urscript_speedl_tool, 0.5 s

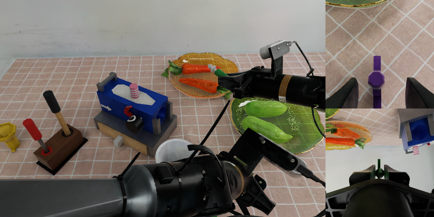R 144 362 453, -71 32 63, -70 -20 -68, 16. L 146 428 228, 47 77 44, 68 1 -74, 41. Camera 529, -2 71 70, 100 3 0

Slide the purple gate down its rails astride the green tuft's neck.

speedl(in_tool([0.000, 0.000, 0.000, 0.00, 0.00, 0.00]), a=5) # right
rq_move(255) # right
speedl(in_tool([-0.001, 0.000, 0.024, 0.00, 0.00, 0.00]), a=5) # left
rq_move(150) # left
